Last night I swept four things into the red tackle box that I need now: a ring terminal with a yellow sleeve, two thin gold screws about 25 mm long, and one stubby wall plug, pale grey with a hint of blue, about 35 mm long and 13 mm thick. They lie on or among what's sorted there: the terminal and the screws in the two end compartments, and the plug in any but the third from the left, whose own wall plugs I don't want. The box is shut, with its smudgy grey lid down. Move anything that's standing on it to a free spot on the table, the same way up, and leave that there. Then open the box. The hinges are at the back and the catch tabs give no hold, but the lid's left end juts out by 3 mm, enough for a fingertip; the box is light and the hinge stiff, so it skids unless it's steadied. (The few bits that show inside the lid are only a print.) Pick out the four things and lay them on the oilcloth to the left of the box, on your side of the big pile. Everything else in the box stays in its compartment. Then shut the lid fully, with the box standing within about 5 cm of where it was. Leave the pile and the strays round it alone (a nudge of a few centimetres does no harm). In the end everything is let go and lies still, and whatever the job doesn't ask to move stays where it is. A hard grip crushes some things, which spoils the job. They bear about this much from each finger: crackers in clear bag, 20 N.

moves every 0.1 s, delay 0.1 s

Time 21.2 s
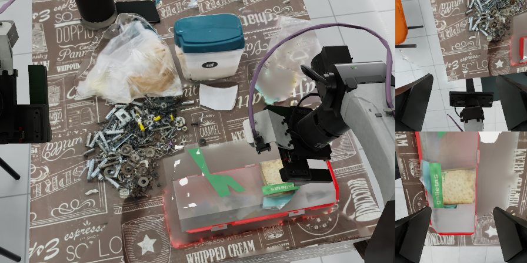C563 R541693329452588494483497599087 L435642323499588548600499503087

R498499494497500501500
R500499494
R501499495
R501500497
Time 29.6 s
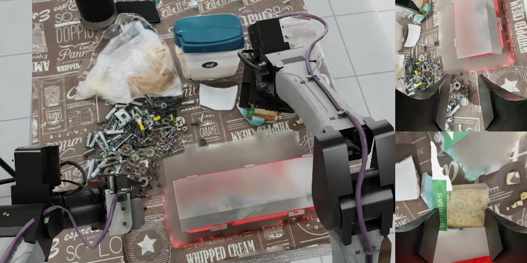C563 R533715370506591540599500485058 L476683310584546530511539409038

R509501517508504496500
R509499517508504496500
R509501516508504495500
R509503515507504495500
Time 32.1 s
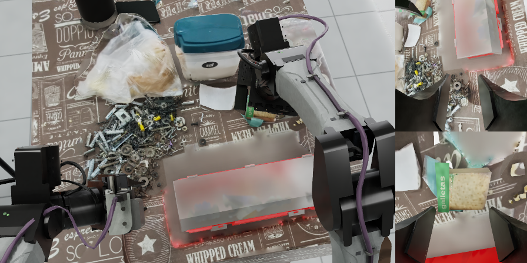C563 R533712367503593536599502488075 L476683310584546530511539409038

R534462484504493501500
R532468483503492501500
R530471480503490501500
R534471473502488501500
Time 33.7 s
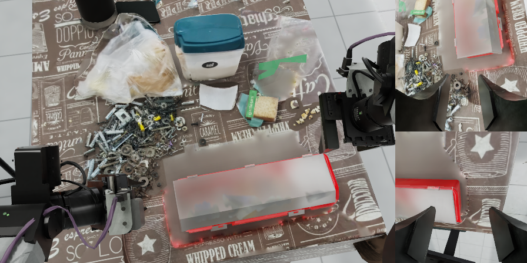C563 R567698339481595525598516514075 L476683310584546530511539409038

R519477482503493499500
R516476485504494499500
R514477488505495499500
R512478489504495499500
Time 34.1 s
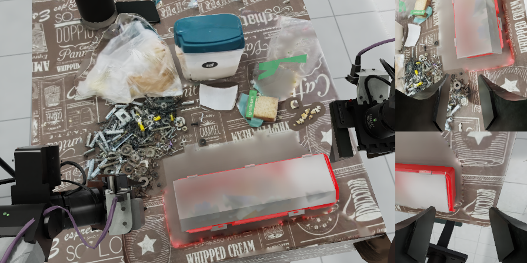C563 R571697334478595522597518519075 L476683310584546530511539409038

R512479490504496499500
R512479489504496499500
R513479490504497498500
R511479493505497498500
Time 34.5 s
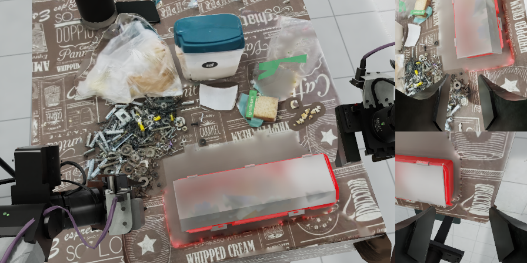C563 R573697332476595521596520522075 L476683310584546530511539409038

R508479495505498498500
R506479496505498498500
R506479497505499497500
R506479497505499497500
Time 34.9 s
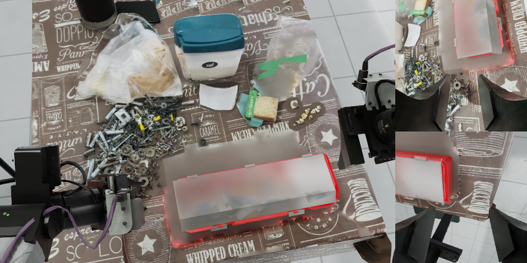C563 R574697331475595520595520523075 L476683310584546530511539409038

R507479498505500497500
R507482499505500497500
R506488500504500498500
R504494502
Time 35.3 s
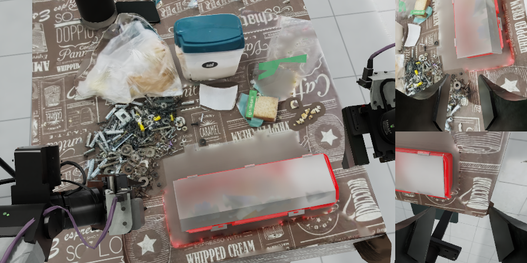C563 R574693330476594523595519524075 L476683310584546530511539409038

R502499501
R501500502
hold
hold
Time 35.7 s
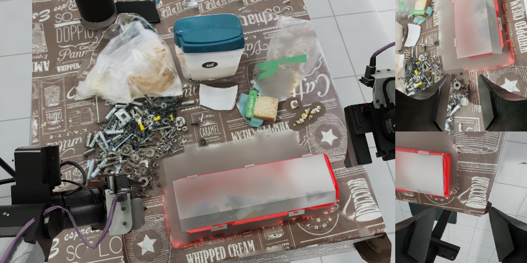C563 R575691330477594525595517525075 L476683310584546530511539409038

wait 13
R499509500499500500460 L502506501507503499500
R498516500499500500460 L504513501513505499500
R497523499499500500460 L506518502519507499500
R496529498499500500483 L508513507525508498500
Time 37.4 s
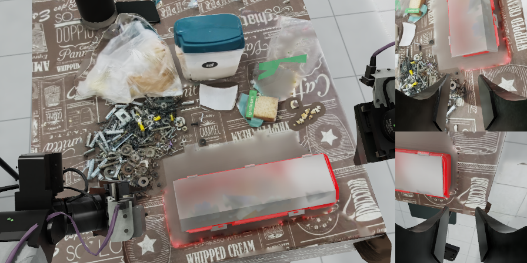C563 R575692330477594525595517525034 L476688308584546529510540409038

R496531498499501500489 L509508512529509498500
R496530500 L509505514531510497500
R495528501 L509502515531510497500
R494526502 L509500514529510497500
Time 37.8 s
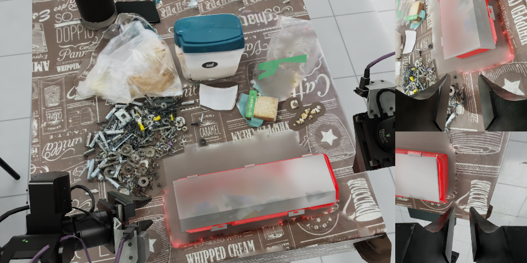C563 R575699329477594524595517524020 L478696307586540531504555417038

R494523502 L508498513526508498500
R495519501 L506493512521506498500
R496519499 L505492511519506498500
R496520498 L505493510517506498500
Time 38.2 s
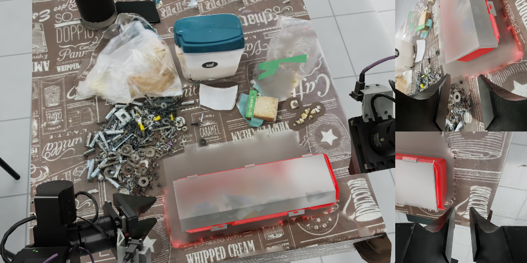C563 R574703330478594526596516525020 L479700309588534533500568427038

R495521497 L505498507516506498500
R494522497497500501500 L505499505515505498500
R494521497497500501500 L505498506516505498500
R494518497 L504494506514504498500
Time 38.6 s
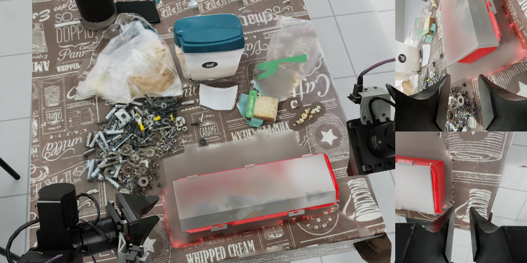C563 R574705330478594526596516525020 L480702309589532532498574433038

R495515496 L503491506511504498500
R495513496 L503489506510503499500
R495513495497501501500 L503491504507503499500
R495513495497501501500 L502493504506502499500
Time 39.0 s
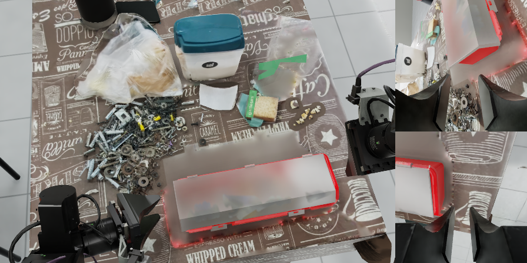C563 R574706331478594527595516525020 L480702310590529533497578438038

R495513495497501501500 L502493503505502499500
R496510496497501501500 L502495503504502499500
R498506498 L501496502503501499500
R500502500 L501498501
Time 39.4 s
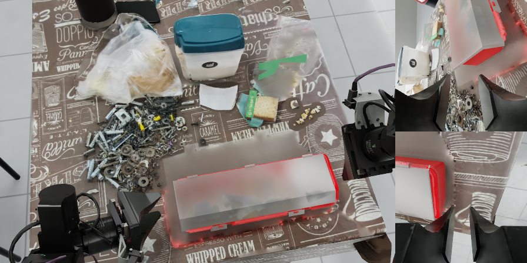C563 R573709329477594524595517524020 L481701311591527532497581441038

L500498501
hold
hold
hold
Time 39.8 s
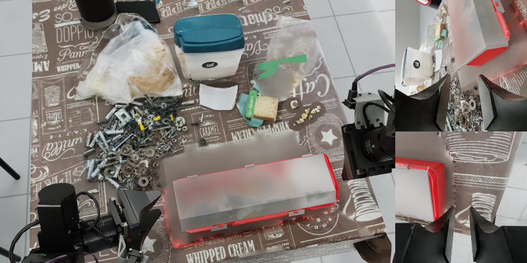C563 R573709329477594524596517524020 L481700311591526533497582443038

L500502499
L500502499
hold
hold
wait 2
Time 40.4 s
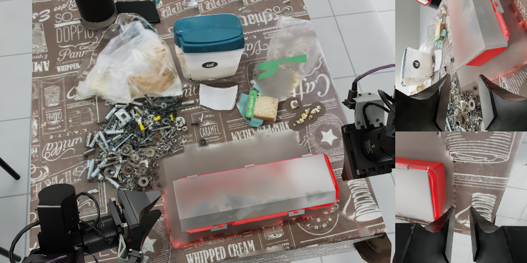C563 R573709329477594524596517524020 L481700311591526533497582443038

hold
R495500498 L507505501
R492500496 L512509502499501500500
R490500496 L514510504
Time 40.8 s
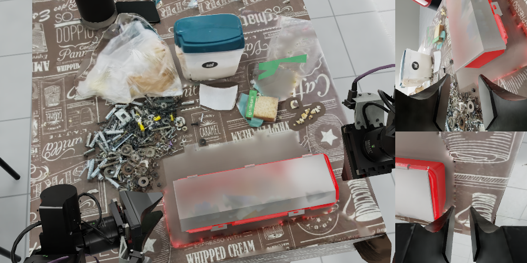C563 R572710329477594524596517524020 L482701310592526530497581442038

R491498497 L510506509502498501500
R493495501 L507500513505497501500
R495493502503500499500 L505498514505496501500
R495492503504500499500 L505497514505496501500
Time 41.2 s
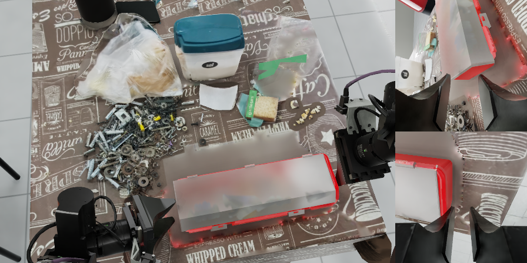C563 R569711327476595521595519524020 L487705309593526527495579439038

R497491503504500499500 L503497512504496501500
R498491502504501499500 L503498511503496501500
R497490502504501500500 L503498510502496501500
R497490502504500500500 L503499508502496501500
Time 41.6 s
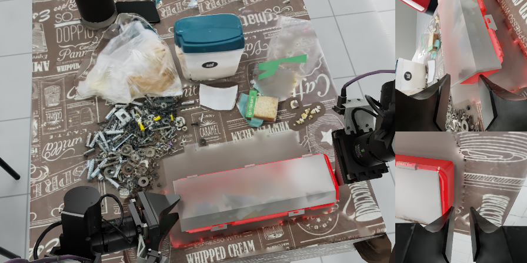C563 R569712327477595521595518524020 L489705311592526528496581441038

R496490502504500500500 L501498508502497501500
R495490502504500501500 L500498507502498501500
R495490502504500501500 L500498506
R495491502503500501500 L500498506
